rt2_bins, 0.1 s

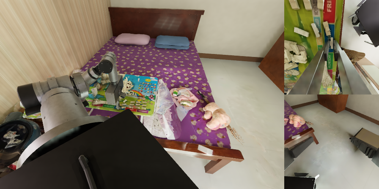R 406 -391 92, 81 2 -59, 4 -100 1, 92. L 296 514 16, -4 -3 -100, -71 -70 5, 10. Base. Head 52 44. Camera 119 43 580, 43 58 -69, 80 -60 0

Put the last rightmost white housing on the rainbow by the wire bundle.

0 128 128 128 128 128 128 0 127 127 129 127 129 128 197 128 128 128 128 128
